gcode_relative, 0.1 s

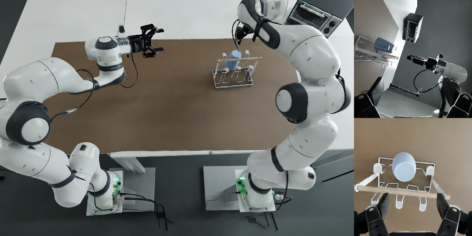R 648 -358 262, 2 -2 -100, 19 -98 2, 74. L 591 61 342, 35 -92 -19, 31 -8 95, 87. Camera -149 -3 1074, 41 1 -91, -1 -100 -1

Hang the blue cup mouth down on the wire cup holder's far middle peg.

T1 G91 G1 X-0.4 Y-0.2 Z-0.1 A0.0 B0.0 C0.0 S73.8
T2 G91 G1 X0.0 Y0.0 Z0.0 A0.0 B0.0 C0.0 S87.6
